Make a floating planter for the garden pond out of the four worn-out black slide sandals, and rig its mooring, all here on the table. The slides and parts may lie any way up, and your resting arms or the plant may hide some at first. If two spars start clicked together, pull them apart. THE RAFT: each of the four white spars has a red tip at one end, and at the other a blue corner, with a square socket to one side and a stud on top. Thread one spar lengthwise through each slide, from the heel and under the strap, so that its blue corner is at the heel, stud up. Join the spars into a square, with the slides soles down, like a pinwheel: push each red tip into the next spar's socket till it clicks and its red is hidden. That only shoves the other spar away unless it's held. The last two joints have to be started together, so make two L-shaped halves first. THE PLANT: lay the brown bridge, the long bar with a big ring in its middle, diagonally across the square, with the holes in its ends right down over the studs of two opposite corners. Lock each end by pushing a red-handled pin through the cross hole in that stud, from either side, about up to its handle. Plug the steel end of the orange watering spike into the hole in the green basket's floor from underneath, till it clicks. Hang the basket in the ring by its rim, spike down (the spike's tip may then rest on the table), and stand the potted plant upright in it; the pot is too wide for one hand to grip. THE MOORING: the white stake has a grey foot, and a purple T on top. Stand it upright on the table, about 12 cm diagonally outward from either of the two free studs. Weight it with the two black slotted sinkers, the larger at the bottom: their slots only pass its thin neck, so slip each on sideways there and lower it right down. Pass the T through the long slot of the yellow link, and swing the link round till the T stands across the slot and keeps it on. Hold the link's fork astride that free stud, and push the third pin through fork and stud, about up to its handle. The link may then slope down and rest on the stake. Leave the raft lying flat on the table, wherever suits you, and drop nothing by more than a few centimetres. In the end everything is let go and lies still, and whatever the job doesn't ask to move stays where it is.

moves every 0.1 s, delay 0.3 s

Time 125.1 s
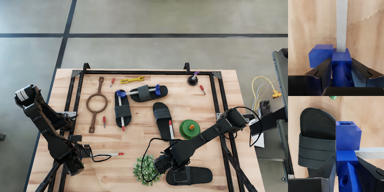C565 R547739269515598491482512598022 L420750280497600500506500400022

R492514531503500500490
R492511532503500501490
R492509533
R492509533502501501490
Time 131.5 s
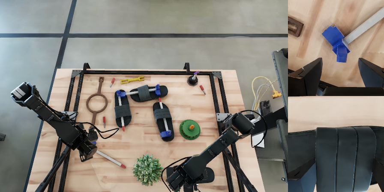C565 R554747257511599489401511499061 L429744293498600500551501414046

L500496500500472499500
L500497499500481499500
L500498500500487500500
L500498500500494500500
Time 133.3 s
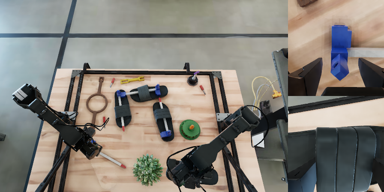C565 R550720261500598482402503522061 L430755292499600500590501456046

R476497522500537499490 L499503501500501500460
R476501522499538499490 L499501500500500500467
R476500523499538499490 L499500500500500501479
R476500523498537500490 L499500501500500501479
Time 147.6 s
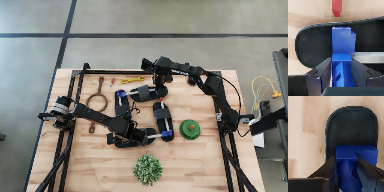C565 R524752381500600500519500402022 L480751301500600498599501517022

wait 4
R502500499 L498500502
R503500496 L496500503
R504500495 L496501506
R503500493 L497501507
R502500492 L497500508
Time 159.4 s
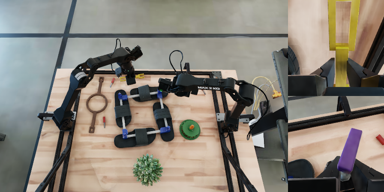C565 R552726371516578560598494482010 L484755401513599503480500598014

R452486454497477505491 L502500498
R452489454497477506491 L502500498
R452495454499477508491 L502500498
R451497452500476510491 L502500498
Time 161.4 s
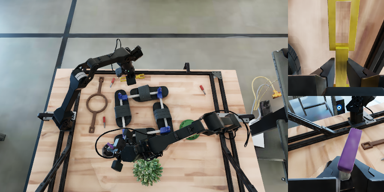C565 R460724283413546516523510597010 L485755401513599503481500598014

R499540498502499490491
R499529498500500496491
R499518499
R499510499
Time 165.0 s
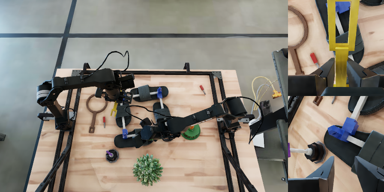C565 R498735305434575505569557544024 L467721341501600504594500467014

R539505533475525492500 L489501465500537504490
R539505533476525491500 L489503464500536504490
R539505532476525491500 L489505463500536505490
R539506532477526490500 L489507464499537505490
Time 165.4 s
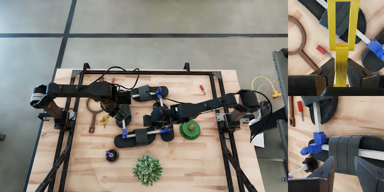C565 R513735319442581499581558496024 L462722327497600504565505425014

R539507532477527489500 L490509464499537505490
R539507533478527489500 L490512464499537505490
R539507533479527489500 L490514464498537504490
R539508533480528488500 L489515465498536505490
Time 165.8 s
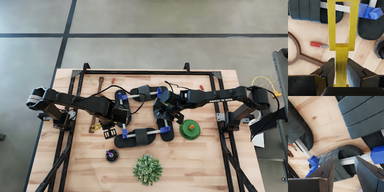C565 R528736332450587493577540450024 L458724313494600506519507402014

R539509533480529488500 L490516464498536505490
R539509532481529487500 L491514468498532504490
R539509532482528487500 L492513473498527503490
R539510532483529486500 L494509481499519503490
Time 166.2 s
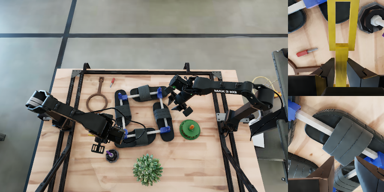C565 R543738346459590487553512416024 L454730298490599507469504405014

R539510532484530486500 L496506487499513502490
R538509532485530485500 L498503494499506501490
R538509532485529485500 L499501498
R539509532486530485500
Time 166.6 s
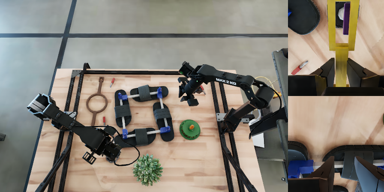C565 R558740359469593481514485402024 L451733290489599508443500418014

R539508532487530484500
R539508532488531483500
R538508532489531483500
R538508531490530483500
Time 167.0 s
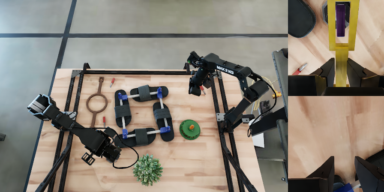C565 R573743373478594475469469410024 L451734289489599507441499419014

R538508532491530483500
R533507528492527485500
R528506523493523487500
R520505515495516491500
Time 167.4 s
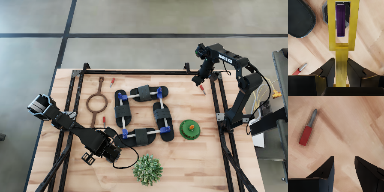C565 R590745388490595469425473440024 L451734289488599507441499419014

R514504510497511493500
R506503503498505496500
R502502500
R500502498
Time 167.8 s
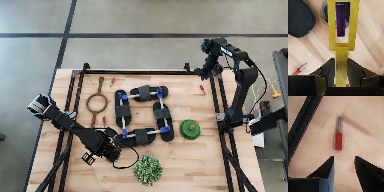C565 R597747394495594467411480458024 L451734289488599507441499419014

R501501498
R501502498
R500502498
R500501497
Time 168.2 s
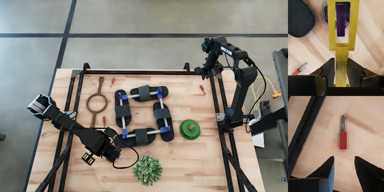C565 R597747395496594467411481459024 L451734289488599507441499419014

R500501498
R500502498
R501502498
R500501498
R500501498
R501502498
R500502498
R500502498
R501502498
R500509495
R498516491
R497525487
R497530486499501500500
R498528487
R499521491499501501500
R499516492
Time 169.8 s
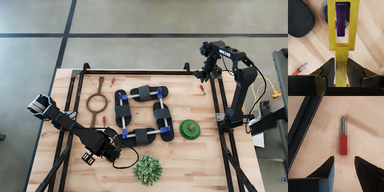C565 R596755391496594467411481459024 L451734289488599507441499419014

R499514493
R500508495498501499475
R500503496498500499476
R500501498499500500487
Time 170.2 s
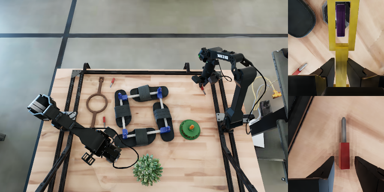C565 R596762389494594467411480460024 L451734289488599507441499419014

R501502497499500500488
R501502497499500500488
R501501497
R500496498
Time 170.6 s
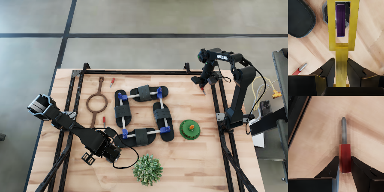C565 R596762388494594467410481460013 L451734289488599507441499419014

R501492497
R500494498
R500499497
R500501498
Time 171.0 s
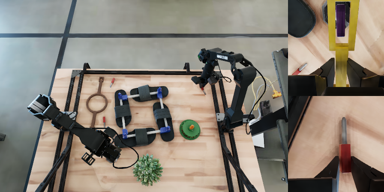C565 R596761388494594466410481460013 L451734289488599507441499419014

R501502498
R501501498
R500501498
R500501497
R501502498
R501502498
R500501498
R500501497
R501502498
R500502497
R500501497
R501502497
R494497492499494503490 L500504499500498500490
R488493486499489506490 L501509499501496500490
R478486476500480511490 L501513499500497500490
R471481470501474515490 L501514499
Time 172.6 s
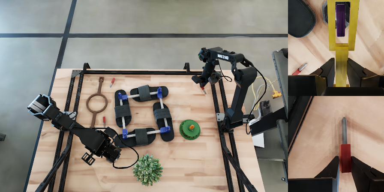C565 R595759388494594467411480459013 L451734289488599507442499419014

R466478465503469517490 L501514500
R466477464504469518490 L501513501501502500490
R466477464504469518490 L503508503502511501490
R466476465505469518490 L505502505503519501490
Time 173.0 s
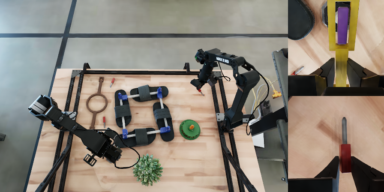C565 R584752378487593466435466432013 L451739289488599507444499417014

R466477465506469518490 L508499507504525502490
R465476464507469518490 L509498507504527503490
R466477465508469518490 L510498507504528502490
R466476465509470518490 L510498506504528502490
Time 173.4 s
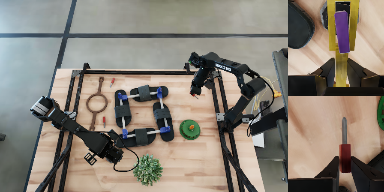C565 R570742364477591466480462410013 L453741290489599512428501431014

R466477466510470518490 L511499505504528502490
R465477466511470518490 L511499503504528501490
R466481466511471518490 L511499502504528501490
R466484466512471518490 L511498502504529501490
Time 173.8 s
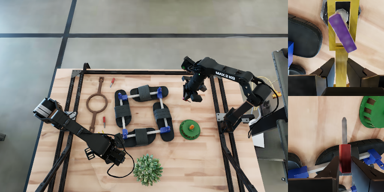C565 R554731349467588466533478408013 L458741293493597522405500469014

R466489466513472518490 L512498500503529500490
R465492466514472518490 L511499500503529500490
R466498467515473517490 L510500498502528500490
R466500467516473517490 L510499497501528500490
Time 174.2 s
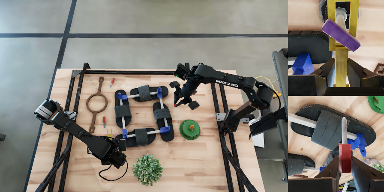C565 R542725338459585466566502425013 L461741293500596527400499503014

R466502466517473517490 L510499496501527500490
R466501466518473517490 L510500496501526500490
R466502467519474517490 L507500498501519500490
R466501467519475517490 L504500499501513499490
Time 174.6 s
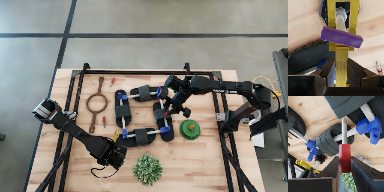C565 R526724323450580467585539464013 L466740292512596526411499545014

R466502467519476517490 L502499499501506499490
R466501467520476517490
R466502468522477517490
R466502468522477517490
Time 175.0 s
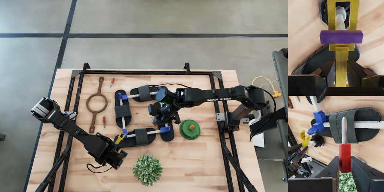C565 R513724312443575468579561501013 L467741291517596524419499558014

R471502471520480514490
R475502476518483512490
R483502483513488508490
R488503489508492505490
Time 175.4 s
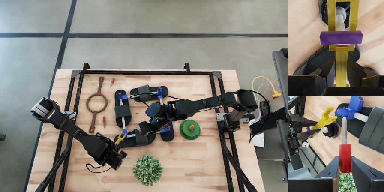C565 R499723298435569470553571547013 L467740291516596524419499559014

R495504495504497502490
R499504498
R501505500
R501504500
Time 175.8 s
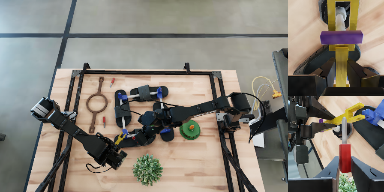C565 R494723294432567470543569558013 L467740291516596524419499559014

R501504500
R501504500
R501504500
R501504500
R501503500
R501503500
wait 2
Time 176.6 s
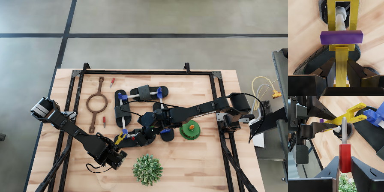C565 R494724294433568471543568559013 L467740291517596524419499558014

hold
L501502502498500501490
L501504502496500503490
R499508501 L501506502493500505490
R499516500 L500507501491500506490
R499521500 L500506500492500505490
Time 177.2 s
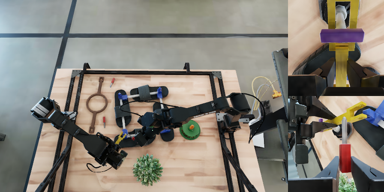C565 R494724294433568471543568559013 L468741292515596522419499558014

R499521500 L500505500494500504490
R499522500 L500502500497500502490
R499522500
R498522500
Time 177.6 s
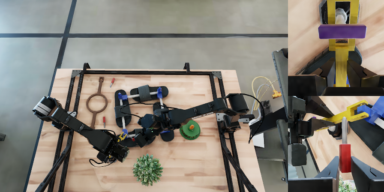C565 R494732294433568471543568559013 L468743292508599512419500558014

R498522501
R498518501
R499515500
R500508500
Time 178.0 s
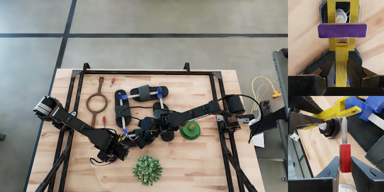C565 R494740294433568471544568559013 L468743292508599511418500558014

R500502500
hold
hold
hold
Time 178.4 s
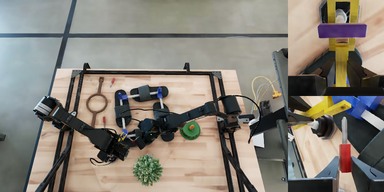C565 R494745294433568471544568559013 L468743292508599511418500558014

hold
L500501499
L500501498
L499501499
L500501500
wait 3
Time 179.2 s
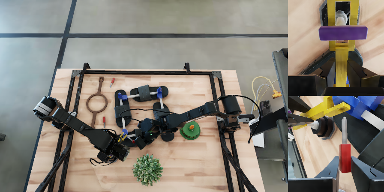C565 R494744294433568471544568559013 L468744292508599511419500558014

hold
R497500502500499500490
R493499502
R491499504
R492500505
R491500505
R491501506
R490500507
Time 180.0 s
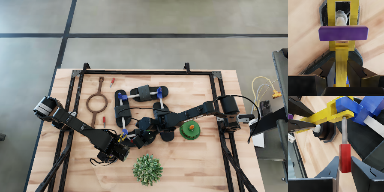C565 R491744296433568470543568559013 L468744292508599511419500558014

R489500507
R488499508
R489498507
R494499504
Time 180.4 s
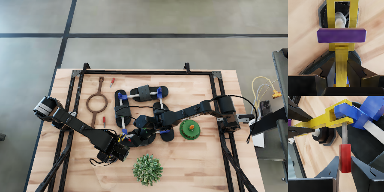C565 R487744299434568470543568559013 L467744292507599511418499558014

R498500501
hold
hold
hold
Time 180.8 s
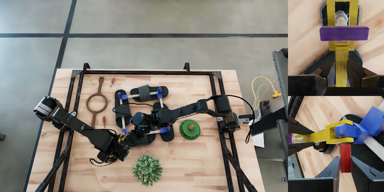C565 R485744300433568470543568559012 L468744292507599511418499558014

R499499500500499500514 L500503500505500497490
R499499499500499500514 L501508502510500493490
R500500499500500500512 L501509502511500492490
R501502499 L501507502510499493490
R509494504 L500503501505500497516
R516485508 L499502501502500499516
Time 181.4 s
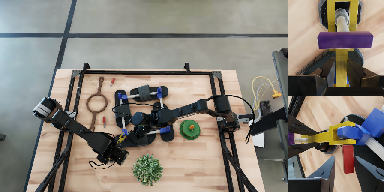C565 R484744300433568469542568559024 L468746292515597521419500558014

R517484508 L500501501500500500514
R515487508
R509494504 L500490500
R504498501 L499481500
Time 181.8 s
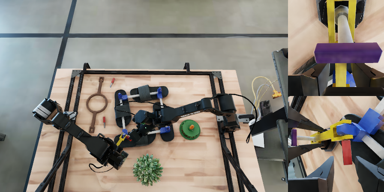C565 R489739303433568470543568559025 L468747292518595525419500558028

L499476503500499500511
L497477506500499500511
L492487519498497500507
L487498531496494501500
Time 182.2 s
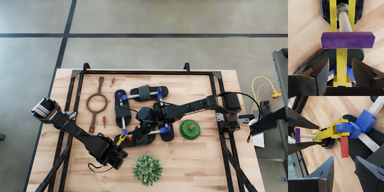C565 R491737303433568470543568559025 L468741292517595526419499558033

L481505546495492502500
L477507553494491502500
L475507557494490501500
L475508558494489502500
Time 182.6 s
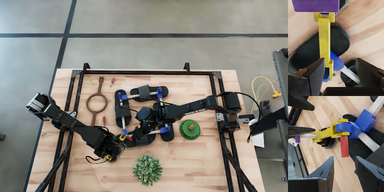C565 R491737303433568470543568559025 L463738307515597522414502551039

L475508558494489502500
L475507557494490502500
L475506557494490502500
L475506557494490502500
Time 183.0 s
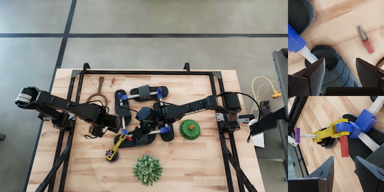C565 R491737303433568470543568559025 L454741328510598516408503538039

L475507556495490503500
L475507557495490503500
L477506557495490503500
L477505555495490502500
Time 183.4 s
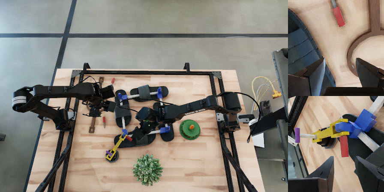C565 R491737303433568470543568559025 L444744354505600508403503523039

L480504547496491502500
L483504540496492502500
L489503527497495502500
L492502519498497501500
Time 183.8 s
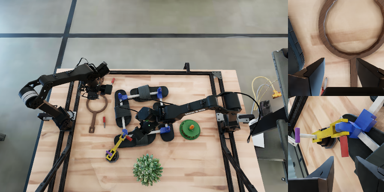C565 R491737303433568470543568559025 L436745373502600503401502511039

L496501508
L498500502
hold
hold
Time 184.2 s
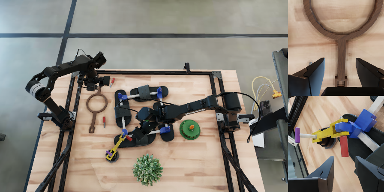C565 R491737303433568470543568559025 L433746381500600500400500505039

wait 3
L500508500
L500516500
L500526500
L499531500
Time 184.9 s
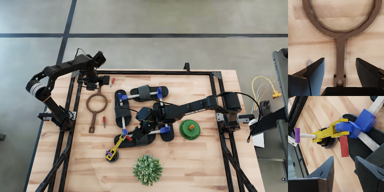C565 R491737303433568470543568559025 L433747381500600500400500506039

L499527500
L500521501
L500515501
L500513500
